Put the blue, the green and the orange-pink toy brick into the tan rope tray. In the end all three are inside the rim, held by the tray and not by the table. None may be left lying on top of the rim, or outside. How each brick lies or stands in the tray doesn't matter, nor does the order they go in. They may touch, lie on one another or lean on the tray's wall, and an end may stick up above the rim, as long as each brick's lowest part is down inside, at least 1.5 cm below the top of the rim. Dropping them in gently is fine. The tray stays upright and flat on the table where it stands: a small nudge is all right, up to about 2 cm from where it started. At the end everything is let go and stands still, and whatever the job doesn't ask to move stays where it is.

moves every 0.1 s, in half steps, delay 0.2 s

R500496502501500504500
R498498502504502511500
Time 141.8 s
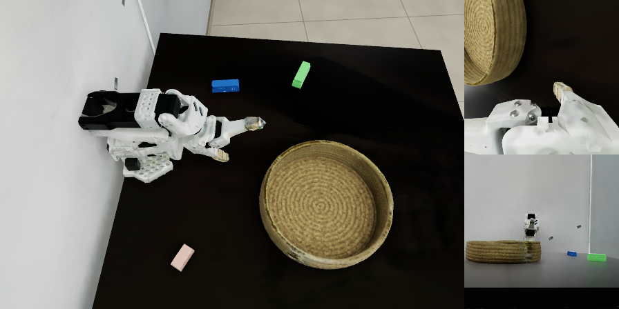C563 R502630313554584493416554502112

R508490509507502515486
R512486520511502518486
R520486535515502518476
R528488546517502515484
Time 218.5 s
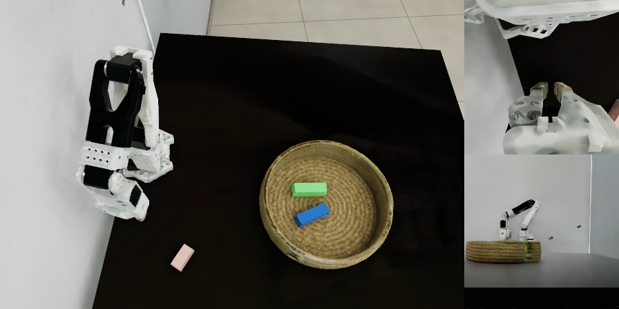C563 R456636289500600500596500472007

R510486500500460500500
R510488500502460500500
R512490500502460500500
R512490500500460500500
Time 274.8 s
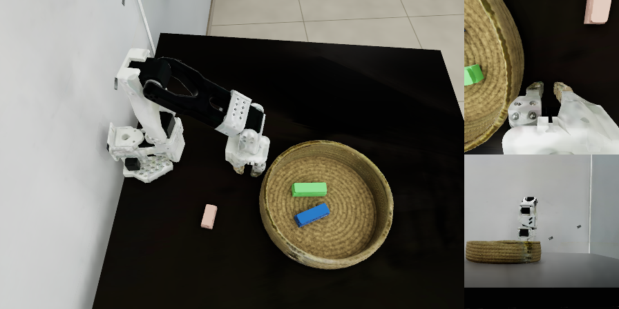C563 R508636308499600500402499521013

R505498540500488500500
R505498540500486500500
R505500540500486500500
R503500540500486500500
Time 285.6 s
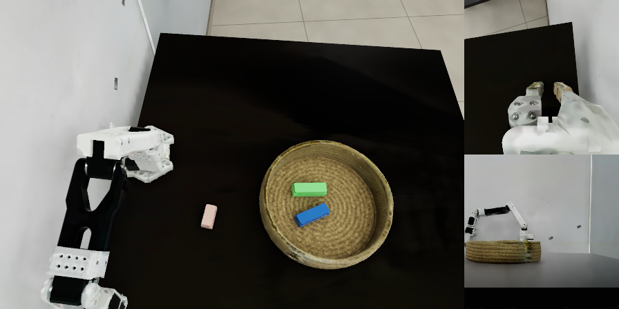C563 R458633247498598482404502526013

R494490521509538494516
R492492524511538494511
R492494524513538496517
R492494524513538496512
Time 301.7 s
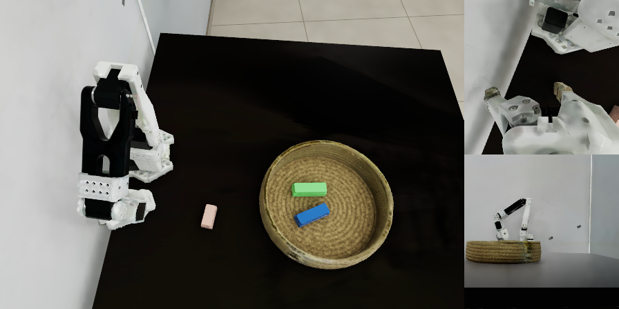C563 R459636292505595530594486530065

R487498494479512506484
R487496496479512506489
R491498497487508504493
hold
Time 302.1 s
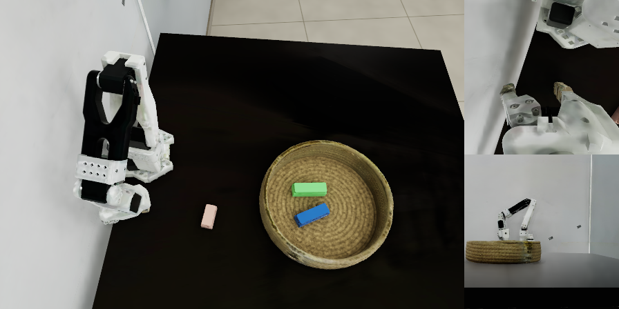C563 R457636290503599514597493525046

hold
hold
R496498501500504500495
R494498499500506500495
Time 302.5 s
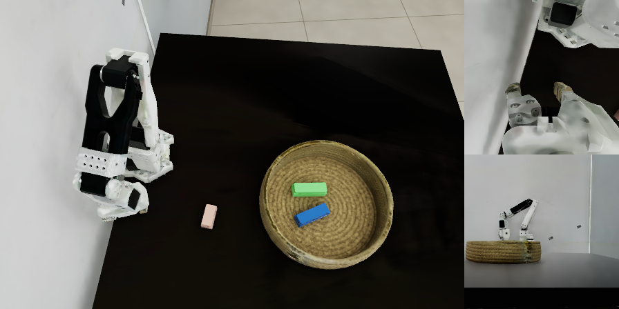C563 R456636290503599510597495524042

R494498499500506500493
R494498499500506500493
R496498499500504500493
R498498500502500500493
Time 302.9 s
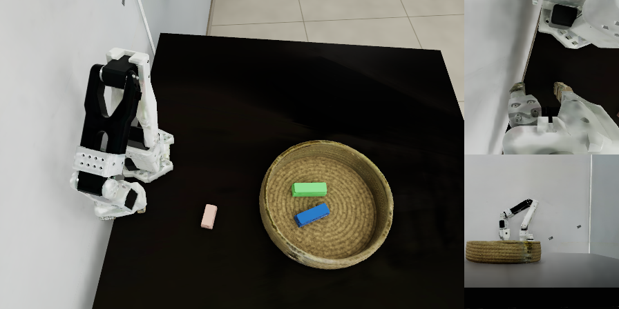C563 R455636290503599510598495520035

R500498500502500500493
R500500500500500500493
R500500500500500500493
R500500500502500500493
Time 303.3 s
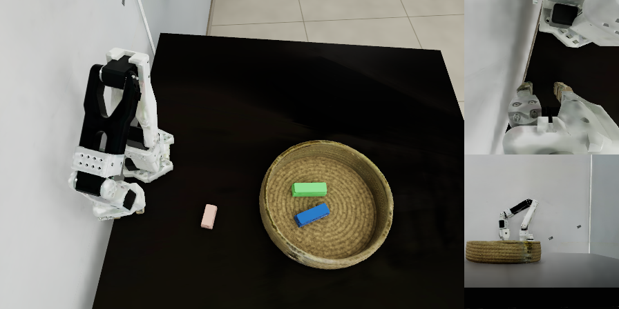C563 R455636290503600510598495519027

R500500500502500500493
R500500500500500500493
R500498500500500500493
R500498500500500500494
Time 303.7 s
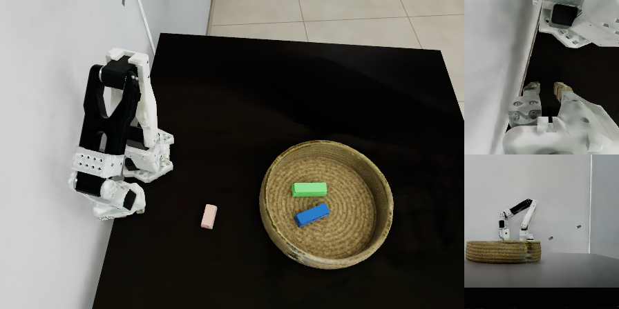C563 R455636290503599510598495519016

hold
hold
hold
hold
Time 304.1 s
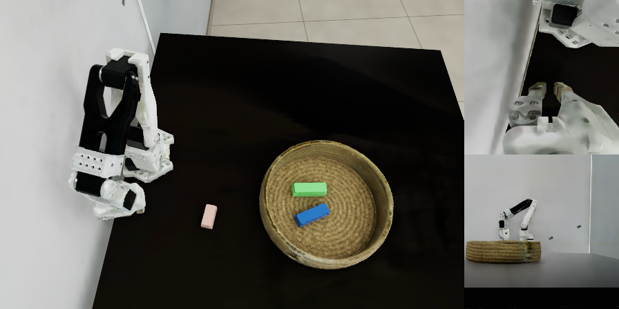C563 R455636290503599510598495519009

R503488504502506500500
R505476507504512501500
R512470512504516501533
R520468521507522503533
R525478524509522505537
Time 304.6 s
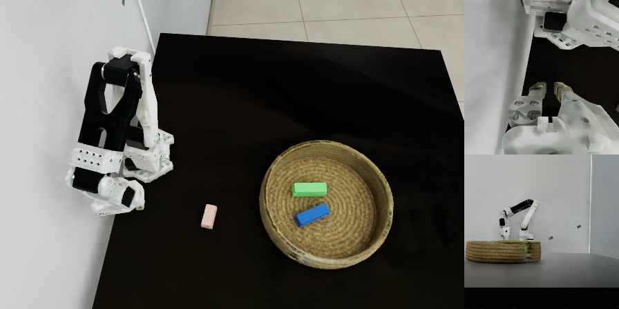C563 R455633292504599513599495511014

R525488526509522507520
R523502524507518507510
R518514519507512505500
R510512512505506503500
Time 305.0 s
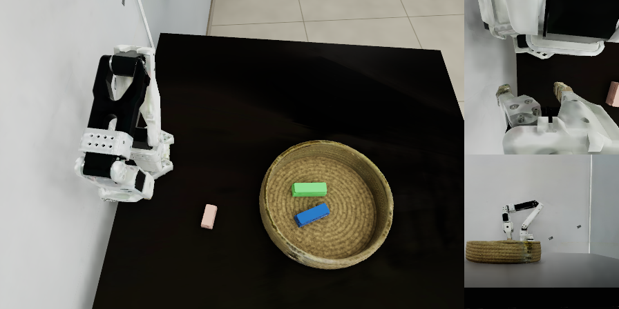C563 R460629296502599517600499492054

R503512504
R502516500
R502516500
R502514502
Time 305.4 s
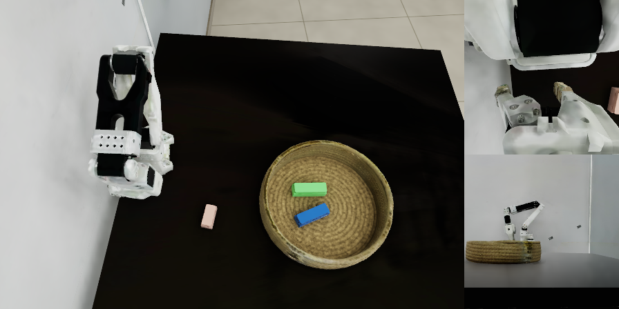C563 R461631298501598520599501487055

R500514502
R500512502
R502512502
R502512502
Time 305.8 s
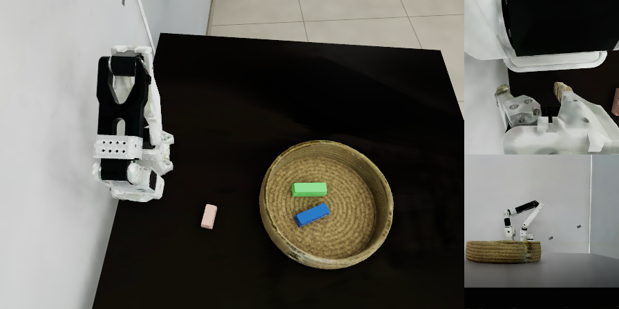C563 R461634298501598519599501487055

R500508502
hold
hold
hold
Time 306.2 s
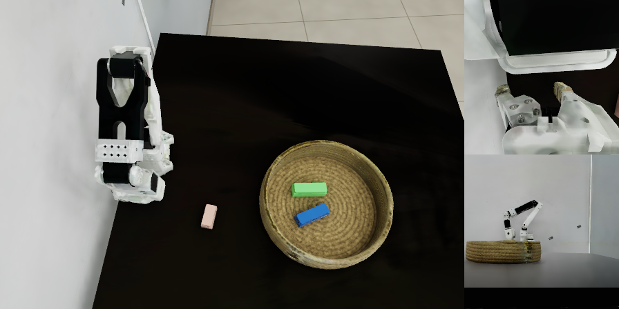C563 R461635298501598519599501487055

R498500502502504500494
R494500501500510500494
R490500500500512500488
R490500500500514500491
R494500499500508500494
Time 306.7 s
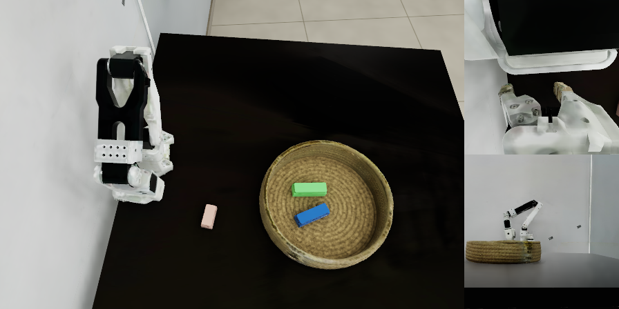C563 R461635298502598519599501485050

hold
hold
hold
hold
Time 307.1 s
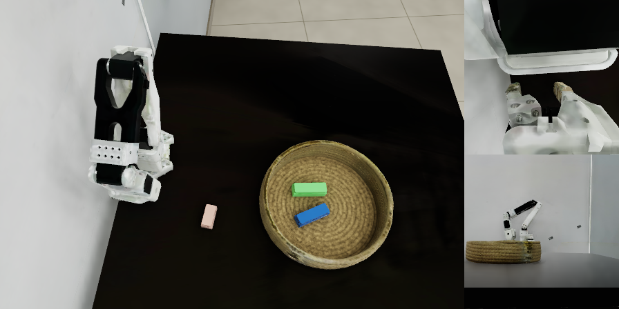C563 R460636299503598521598501479042

R498500500500504500495
R494500501500508500495
R494500499500508500493
R494500499500508500493
R496500499498504500493
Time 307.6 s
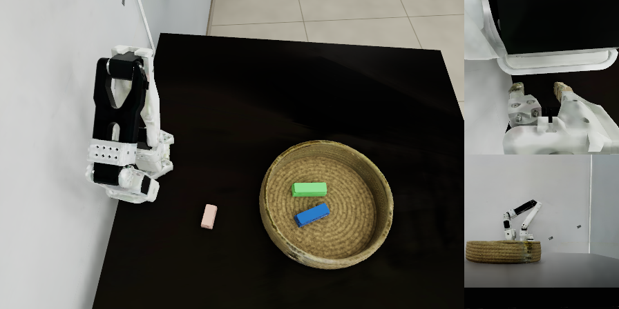C563 R459636299504598521597501475037

R500500498498502500493
R500500498498500500493
R500500500500500500493
R500498500500500500493
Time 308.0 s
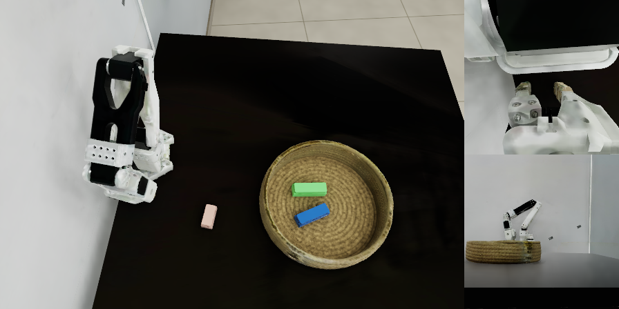C563 R459636299505598521596502472029

R500498498498500500493
R500500500500500500493
R500500500500500500493
R500500500500500500493
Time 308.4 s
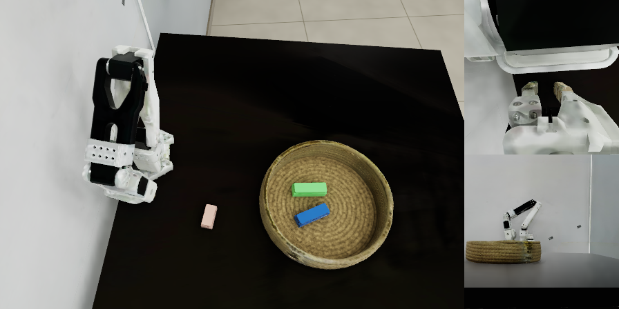C563 R459636299505598521596501472018

R500498500500500500494
hold
hold
hold
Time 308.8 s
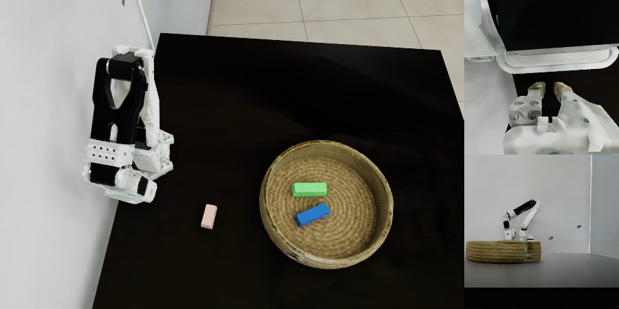C563 R459636299505598521596501472010

hold
R499492496498490498505
R499484492495480497505
R496476487493470495500
R495474485493464495500
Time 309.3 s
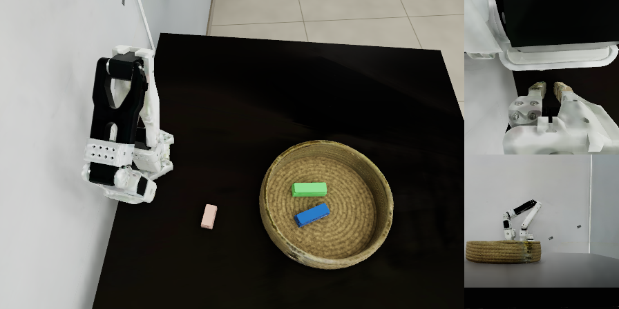C563 R459635299504598520597501476011

R495478483493464495500
R494482479493464495500
R494484479495464495500
R495488481495462495500
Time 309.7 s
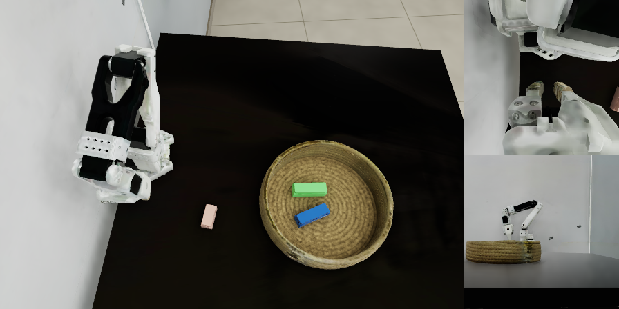C563 R458631295504599516600497499013

R494490479495462497500
R494492479495464497500
R495496481495462497500
R494498479495462497500
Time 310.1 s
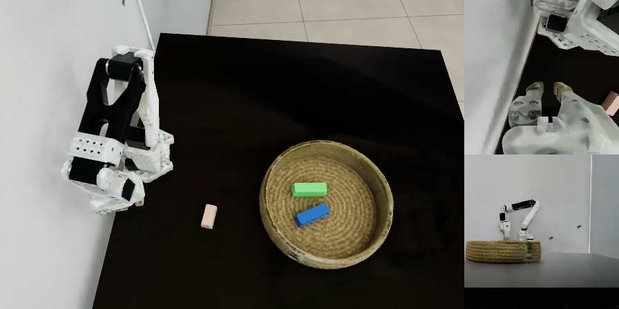C563 R456628290503599511596494527013

R494498477495462497500
R494500477496462499500
R496502476494464499500
R496502476494462499500
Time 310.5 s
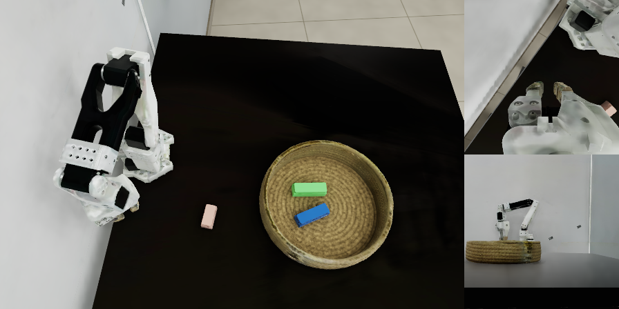C563 R455627286502600509582493556013

R496504474494462499500
R494506475494464499500
R494508477494462501500
R496510478494464501500
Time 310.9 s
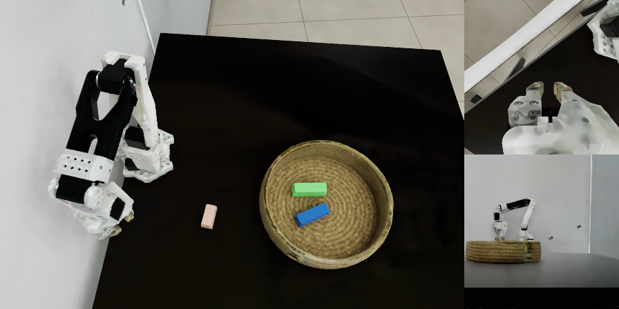C563 R454628280501600505563495577013

R497510482496470501500
R497512484498472500500
R498516490498484500500
R500518498
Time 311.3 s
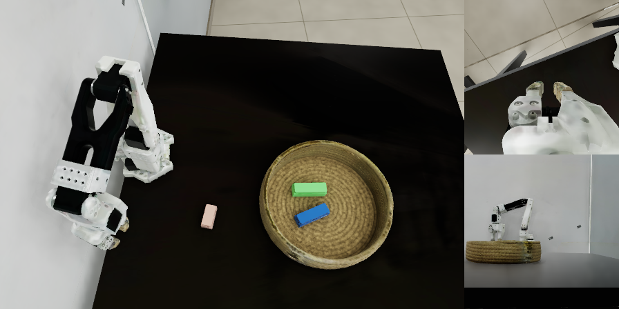C563 R454629277501600502544498590013

R500516502
R501516504
R500516502
R500512502
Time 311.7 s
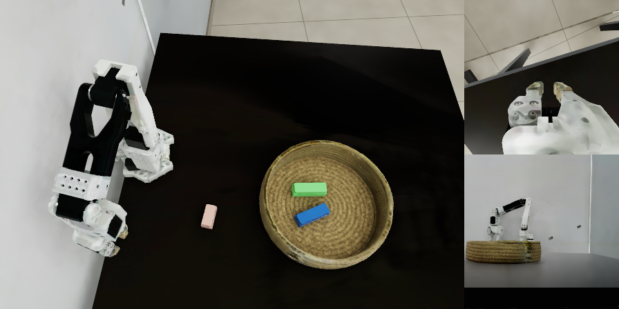C563 R453632274500600499538501592013

R501512504
R500512502
R501510504
R500504502
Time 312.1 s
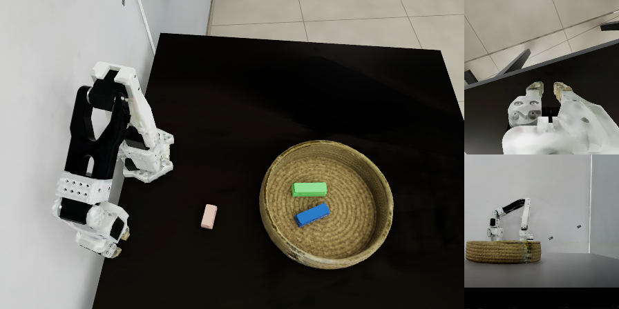C563 R453634274500600499538501592013

hold
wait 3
R508502499502494500500
R515502495500490500500
R527500493500480500500
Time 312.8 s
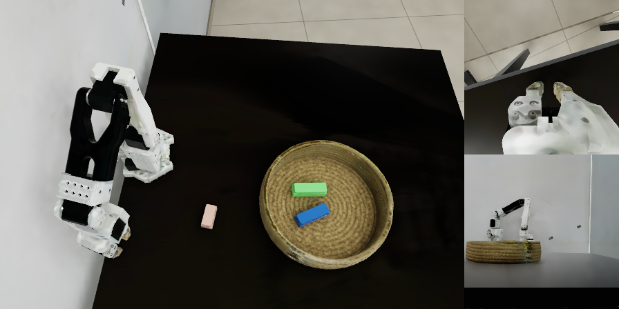C563 R453635275500600500538500592013

R537500490500472500500
R539500489500470500500
R539500493500468500500
R541498493498464500500
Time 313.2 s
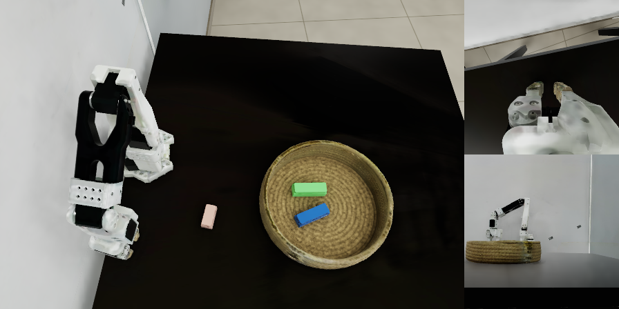C563 R457636274500600501528499596013

R542498495500464500500
R542498497500464500500
R541500501500462500500
R539500503500462500500
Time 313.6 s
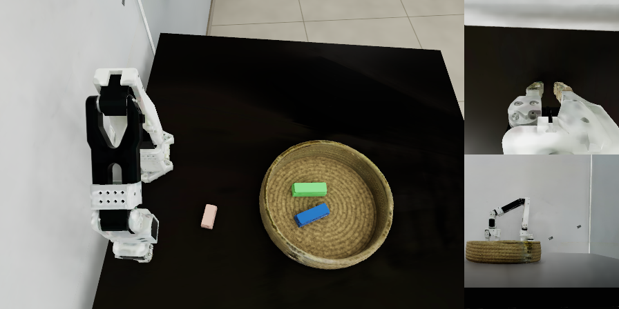C563 R466636273500600501502499600013

R540500507500462500500
R538500510500460500500
R537500512500460500500
R533498515500462500500
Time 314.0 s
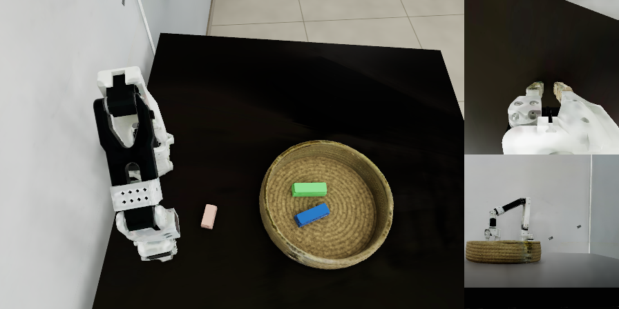C563 R474636273500600501475499597013

R533498515500460500500
R532500519500460500500
R530500521500462500500
R530498523500462500500
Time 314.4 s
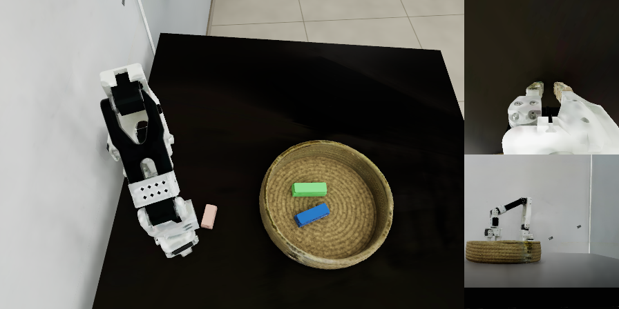C563 R480636276500600501449499586013

R531500525500460500500
R528500530500462500500
R526498530498466498500
R526498530498468498500
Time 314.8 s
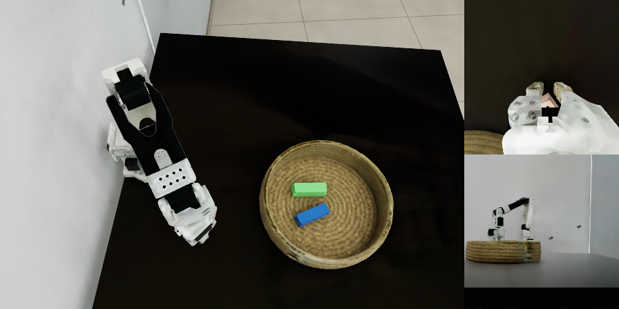C563 R485636280499600501430499571013

R524500532500472500500
R522500535500474500500
R520500535500476500500
R520500535500478500500
